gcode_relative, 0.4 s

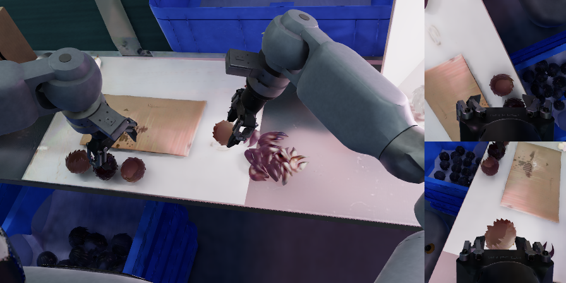R 525 13 93, -4 51 -86, 99 16 5, 54. L 454 242 111, 15 10 -98, -86 50 -8, 80. Camera -5 -186 858, 54 25 -81, 15 -97 -20

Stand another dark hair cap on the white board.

T1 G91 G1 X-40.7 Y98.9 Z-7.6 A14.9 B12.2 C-10.1 S14.0
T2 G91 G1 X0.0 Y0.0 Z0.0 A0.0 B0.0 C0.0 S81.6
